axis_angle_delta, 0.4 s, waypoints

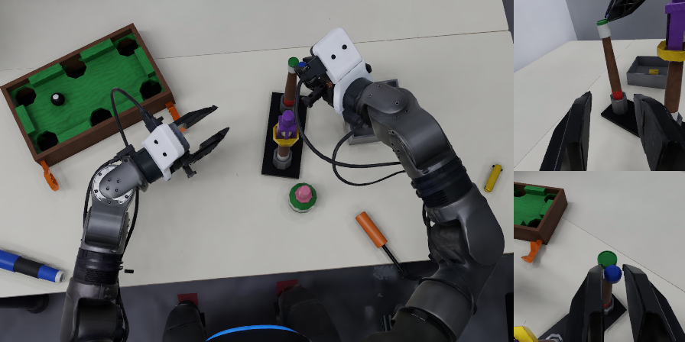R 430 -106 186, 68 53 -51, 61 -79 -2, 12. L 372 29 149, 51 -85 -9, -85 -49 -18, 32. Camera 75 -3 946, 26 -3 -96, -10 -100 0

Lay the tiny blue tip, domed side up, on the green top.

right position: 0.4 0.0 1.0; rotation: 0.55 -0.83 0.01 1.9; gripper: 0.0
left position: 0.0 0.0 0.0; gripper: 3.3
